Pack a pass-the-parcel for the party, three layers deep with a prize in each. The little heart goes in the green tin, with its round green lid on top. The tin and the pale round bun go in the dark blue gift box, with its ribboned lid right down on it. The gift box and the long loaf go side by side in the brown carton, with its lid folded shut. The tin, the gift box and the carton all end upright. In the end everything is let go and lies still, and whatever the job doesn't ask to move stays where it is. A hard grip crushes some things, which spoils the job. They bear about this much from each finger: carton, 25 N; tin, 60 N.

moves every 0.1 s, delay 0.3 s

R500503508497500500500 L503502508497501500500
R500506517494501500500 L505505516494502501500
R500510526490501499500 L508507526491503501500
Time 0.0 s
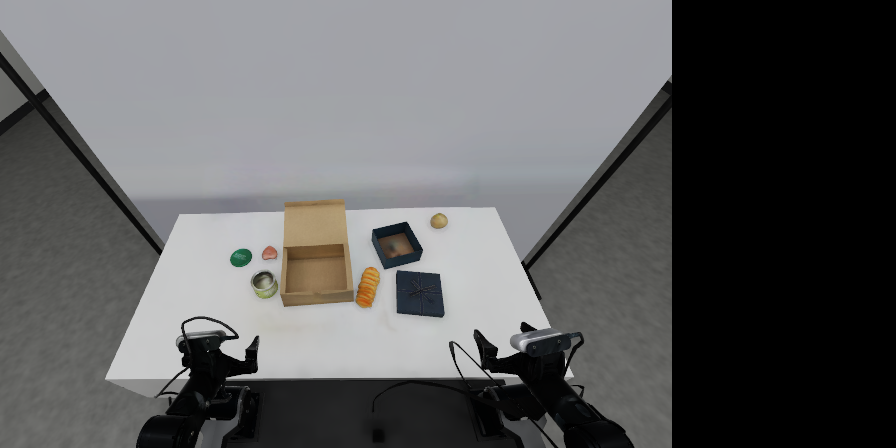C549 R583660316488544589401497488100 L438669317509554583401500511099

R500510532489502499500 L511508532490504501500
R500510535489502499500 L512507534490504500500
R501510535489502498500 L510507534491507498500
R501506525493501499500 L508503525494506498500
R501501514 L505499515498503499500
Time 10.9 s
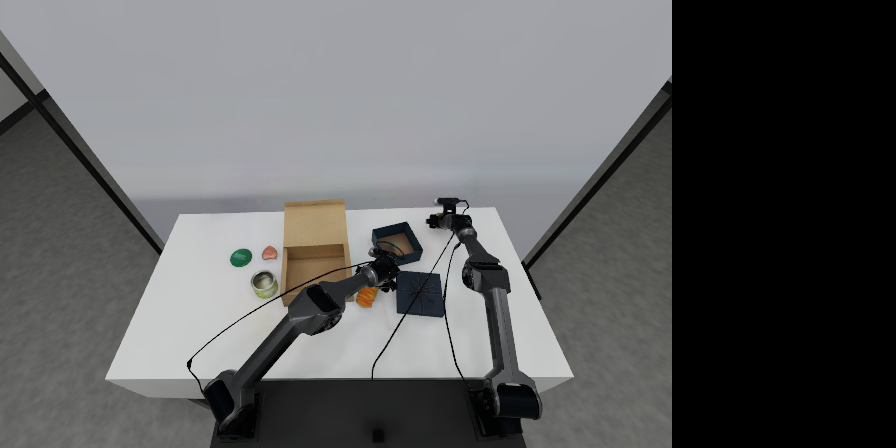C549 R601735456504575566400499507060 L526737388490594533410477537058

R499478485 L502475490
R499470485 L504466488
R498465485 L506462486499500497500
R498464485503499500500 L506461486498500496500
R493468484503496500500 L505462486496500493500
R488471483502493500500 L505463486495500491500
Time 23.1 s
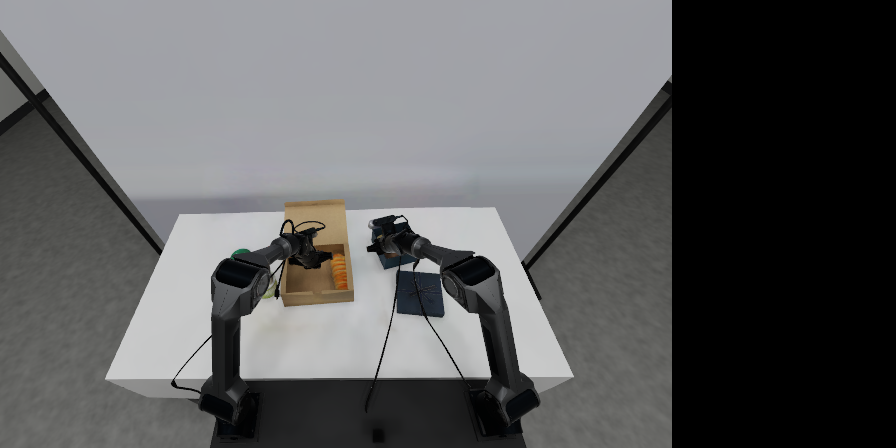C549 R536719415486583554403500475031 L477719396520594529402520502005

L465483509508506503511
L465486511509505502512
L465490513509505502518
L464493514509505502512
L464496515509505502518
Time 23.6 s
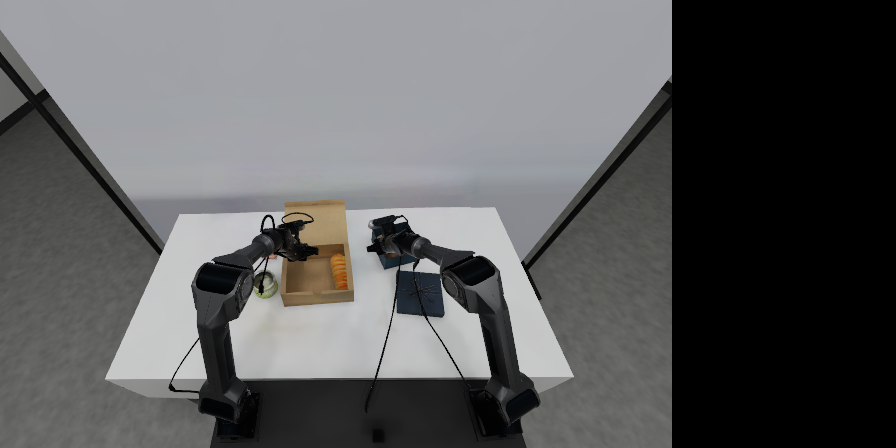C549 R536719415486583554403500475031 L464712400518592536402515513015

L464498515509504502513
L464498515509504502518
L463500515509504502512
L463502514509504502518
L463504514508504502513
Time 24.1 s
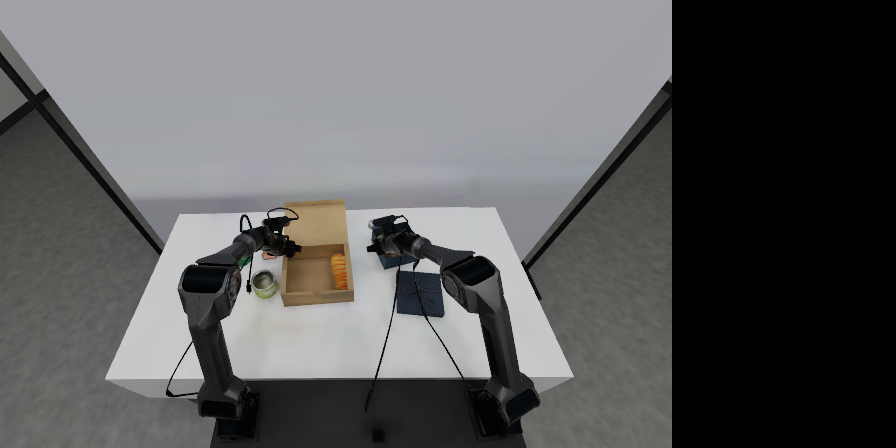C549 R536719415486583554403500475031 L451710406519588544403510523044

L463504513508504503519
L463504514507504503513
L463505516508503503517
L464507517508503503512
L472517515507503502511
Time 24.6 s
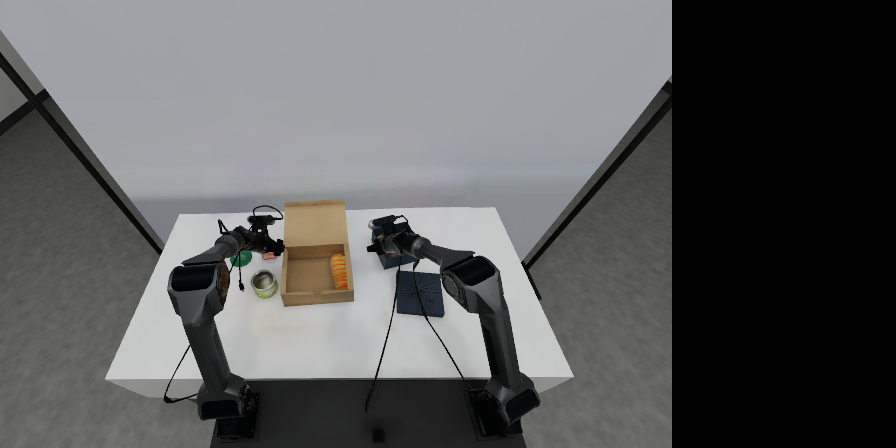C549 R536719415486583554403500475031 L438711410521583551405505531073

L478523514505502501506
L486519510503500501500
L491518508
L495517506
L495517506
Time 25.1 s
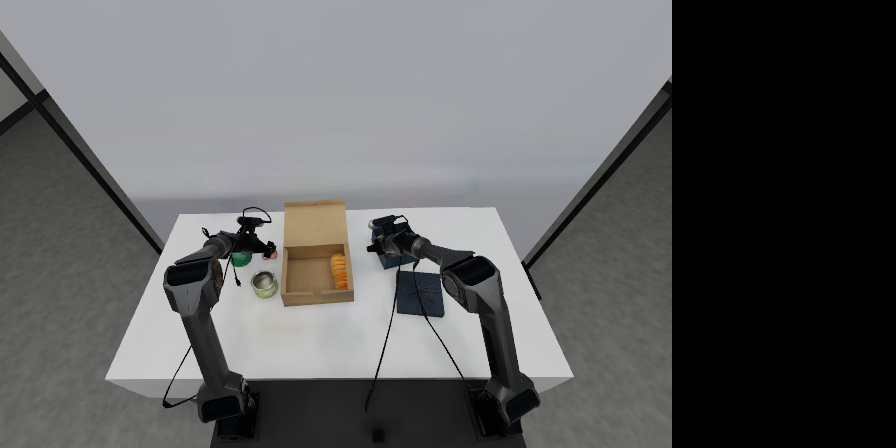C549 R536719415486583554403500475031 L429717416522580556407500537089

L496515504
L497512504
L497510504
L497509504
L498509503
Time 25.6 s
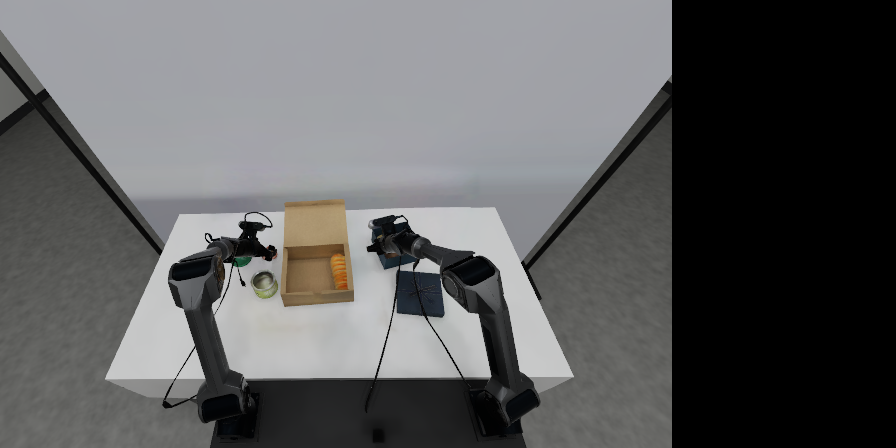C549 R536719415486583554403500475031 L428724417522579557407500536089

L498509503
L498509503
L498506503
L498503502
L498501502
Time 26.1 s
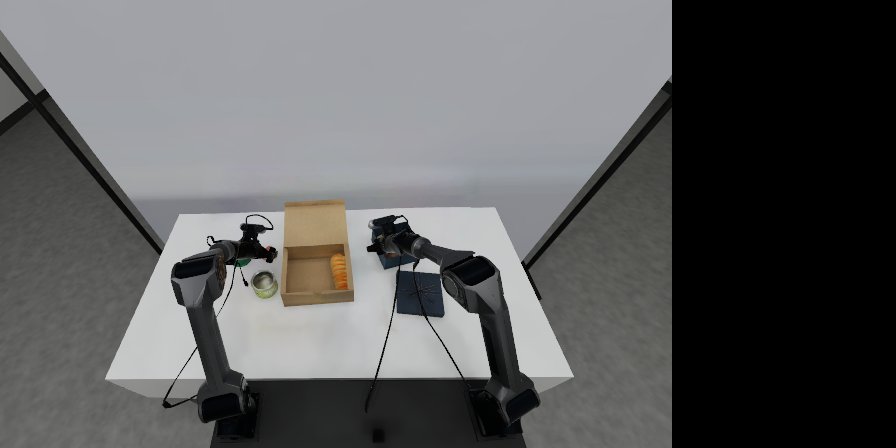C549 R536719415486583554403500475031 L428727417522579557407500536089

L498500502
L498500501
L498501501
L498501501
hold
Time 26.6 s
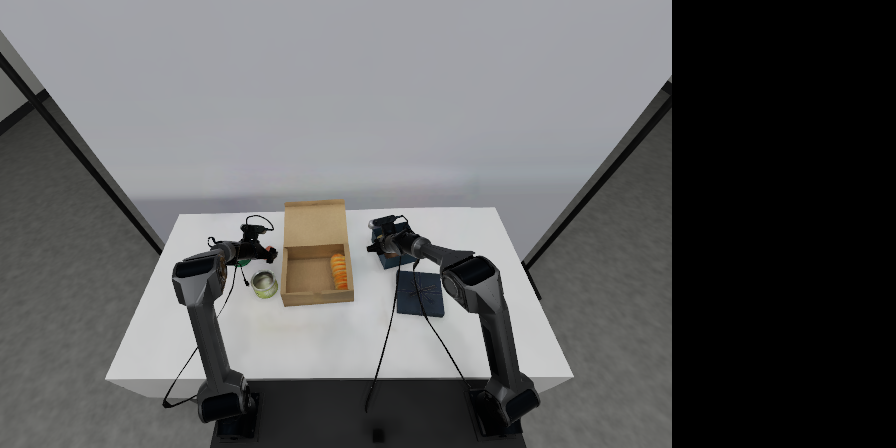C549 R536719415486583554403500475031 L428728418521579557406499535089

hold
hold
hold
hold
R499506502 L502507502
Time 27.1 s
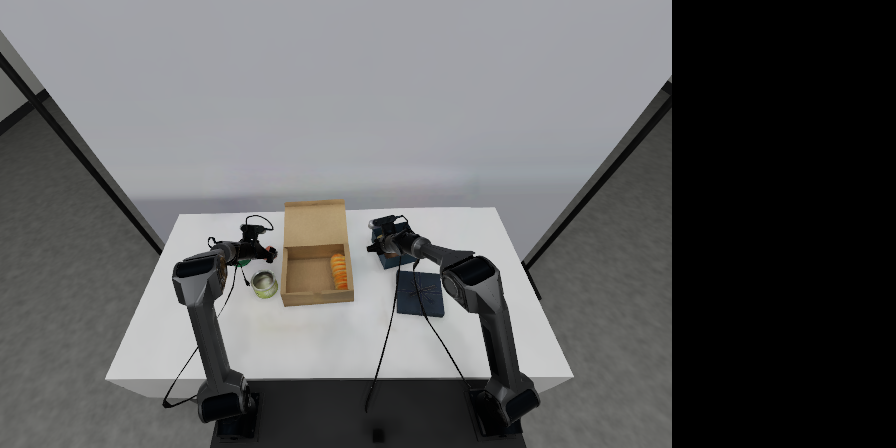C549 R536719415486583554403500475031 L428728418520579558406499535089

R499513505 L504515505
R498518507 L505520506500501500500
R497519509 L507520507
R497516510 L506517507
R496512510 L505514507
R497506508 L503508505
R497502506 L502503503
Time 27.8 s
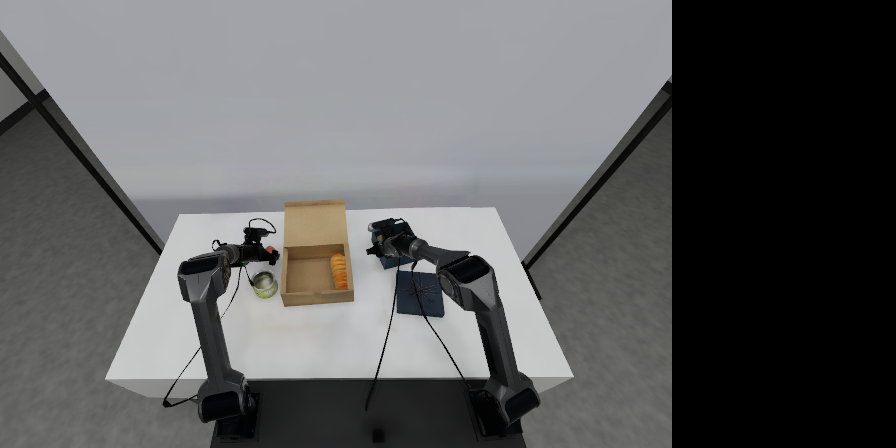C549 R536725415487584552403501475031 L429736420521579557406499535089

R497499505502499501494 L501500501500501499494
R497499505502499501494 L501499501501501499494
R497499505502499501489 L501499500500501500489
R497499504502499501489 L501499500500501500489
R498500503501499501489 L501500499500500499489
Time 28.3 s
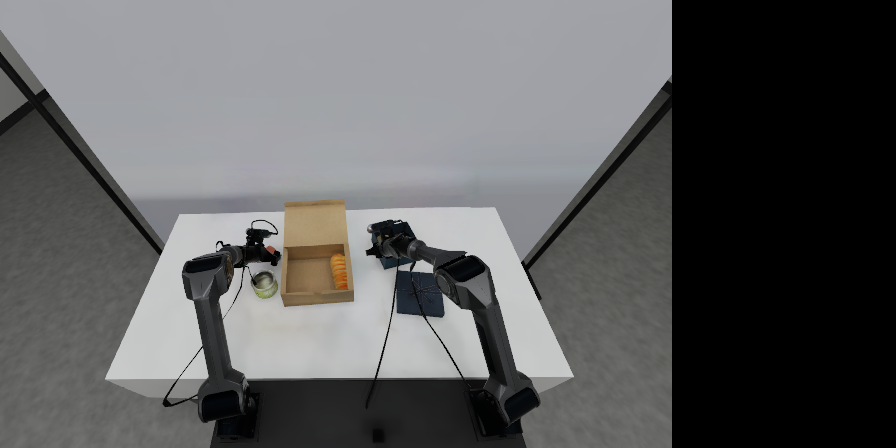C549 R536727416487584552403501475026 L430738421521579558406499535084

R499500502501500500491 L501500500500500499489
R499500501500500500493 L501500500500500499489
R499500500500501500495 L501500499500500499489
L500500500500500500489
L500500500500500500489
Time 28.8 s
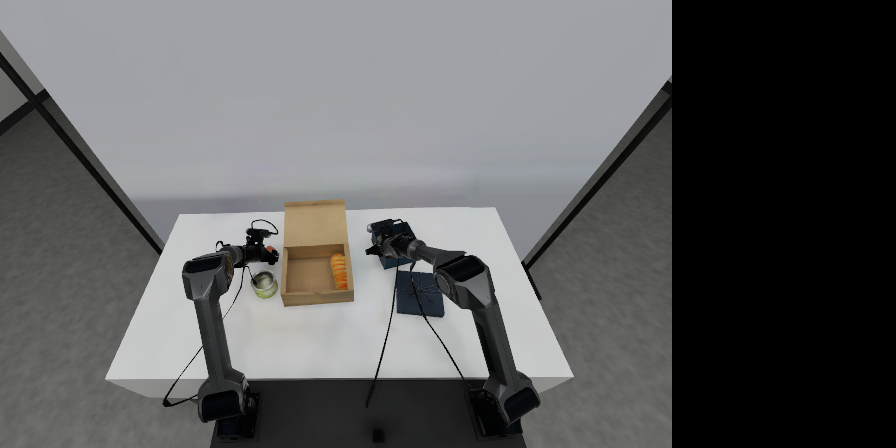C549 R535727418486583554403500475003 L430738421521579558407499536062

L499500500500500500494
L500500500500500500494
R500492497 L499492497500500500494
R501484495 L498484495500500500505
R501474491 L497475492
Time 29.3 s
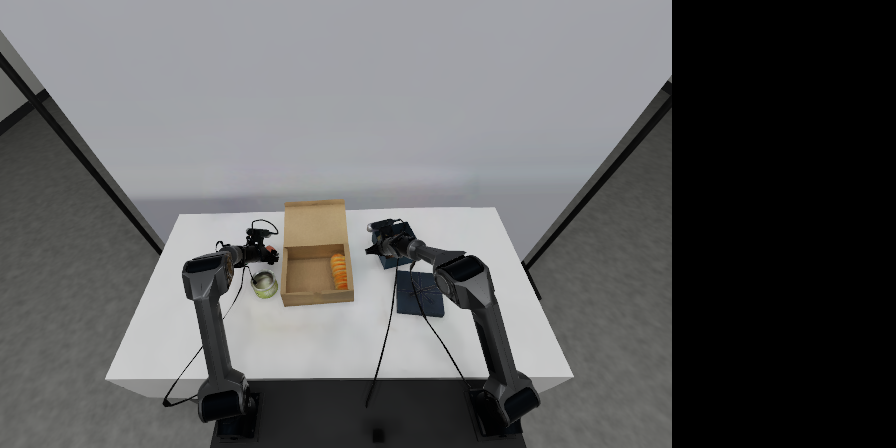C549 R535727418487583554403500476002 L430738421521579558407499536060

R501465489 L496467490499500500500
R498461486501496501500 L497464486496497500500
R495462483501494501500 L497466483493494501500
R491468477500492500500 L499471479489490501500
R490473474500490500500 L501475476486487501500
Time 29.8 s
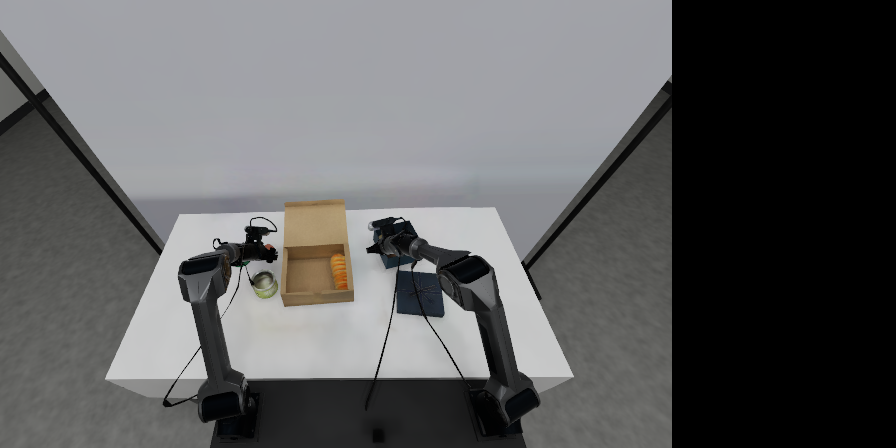C549 R536720415487584553403501475002 L430730419522579557406500535060

R488476471500489500500 L505479474483485501500
R487477470500488500500 L506481473482485501500
R486476471501488501500 L504482474483484501500
R486475471501488501500 L503480478484484502500
R484477471501487501500 L502481479485484502500
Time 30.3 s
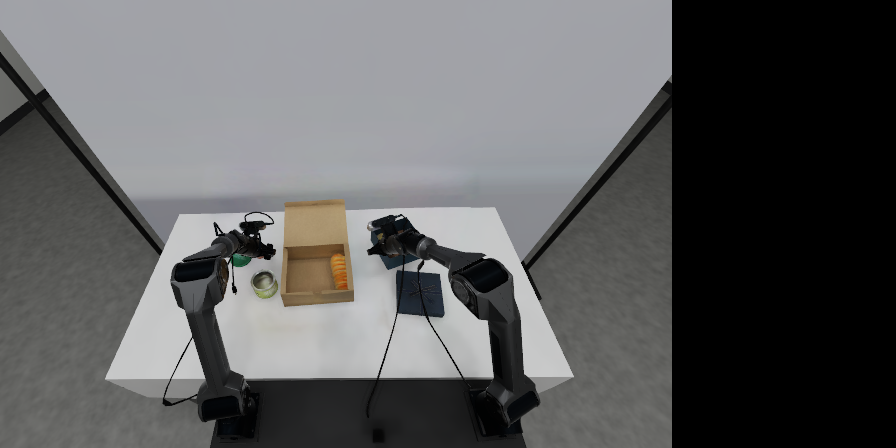C549 R533710404480584550408501462002 L431721407512592538402507516060

R483478472501486501500 L502483478485484502500
R479481473501484500500 L502487476485484502500
R477482474501483500500 L502490476485484502500
R473485476501481500500 L502493475485485502500
R471487477501480501500 L502494475485485502500
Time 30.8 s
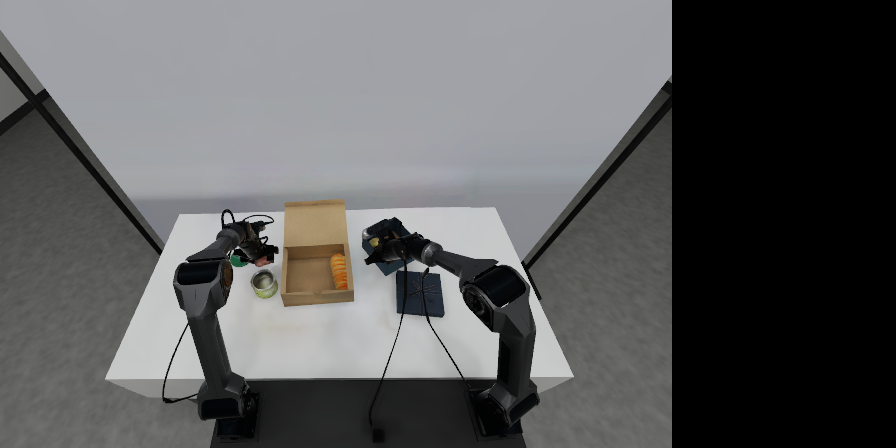C549 R527704395471584546415500447002 L432717398506598518400507494060

R469490479500480501500 L502497476486486502500
R467489482501479501500 L502499478487487502500
R465489485501479502500 L501500486492492502500
R464493486501479501500 L500500494496496502500
R465496486501479501500
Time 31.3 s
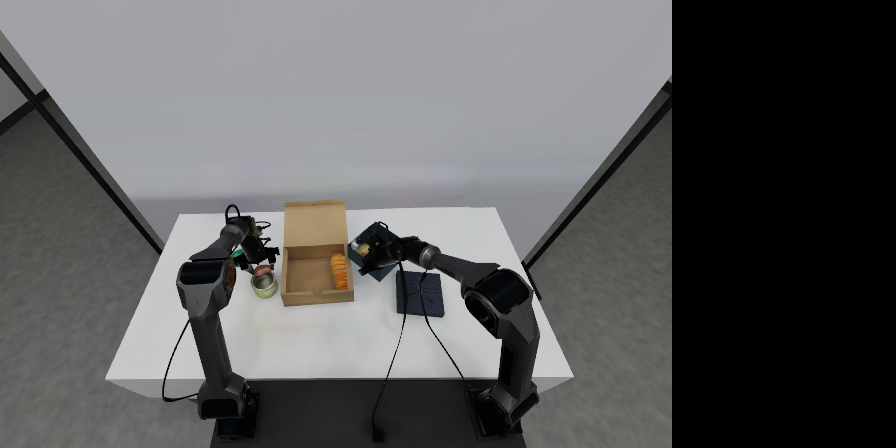C549 R516701386461585536432500427002 L433716387503600497404502473060

R465497485500479501500 L499499502
R465497485500479501500 L499499502
R464496484500479501500 L499499502
R464496485500479501500
R464496485500479501500
